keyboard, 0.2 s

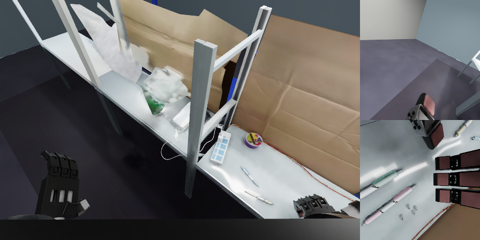R 544 884 158, -72 56 41, 52 5 85, 32, tips -22 93 160, -32 124 152, -39 144 129, -36 164 104. L -486 710 208, -1 83 56, 77 36 -52, 122, tips -34 -91 164, 69 -223 214, 65 -250 188, 62 -267 155. Base. Camera 931, 0 77 64, 100 0 0

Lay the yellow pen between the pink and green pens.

R> a49 f2 w34 q3 x1
